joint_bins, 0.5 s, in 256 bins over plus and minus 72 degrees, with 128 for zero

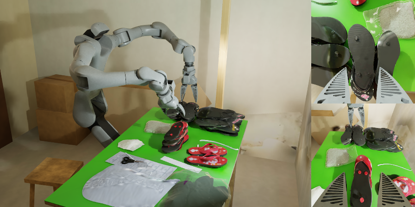R joints -8 -68 -63 -102 36 -25 67, 515 -124 216, 6 67 -74, 100 -5 3, 95. L joints -41 63 123 -111 -21 44 -64, 492 300 150, 4 0 -100, -100 -3 -4, 88. Camera 965 -1667 859, -32 88 -34, 94 34 0

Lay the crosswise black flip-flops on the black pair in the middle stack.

128 128 128 128 128 128 128 206 108 137 139 116 130 130 126 190
